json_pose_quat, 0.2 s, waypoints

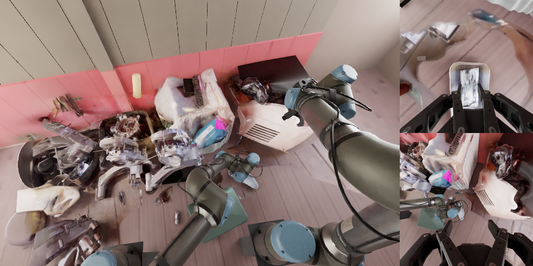R 520 -524 632, 19 21 -96, 47 -88 -10, 88. L 461 -357 31, 10 12 -99, 77 -64 0, 42. Camera 15 -6 1387, 52 -7 -85, -14 -99 0
{"right": {"position": [0.520, -0.524, 0.632], "rotation": [0.083, -0.961, -0.234, -0.119], "gripper": 0.088}, "left": {"position": [0.461, -0.357, 0.031], "rotation": [0.034, -0.903, -0.423, -0.072], "gripper": 0.042}}

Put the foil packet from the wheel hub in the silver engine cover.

{"right": {"position": [0.520, -0.523, 0.632], "rotation": [0.078, -0.962, -0.233, -0.122]}, "left": {"position": [0.461, -0.357, 0.026], "rotation": [0.034, -0.902, -0.424, -0.072], "gripper": 0.002}}
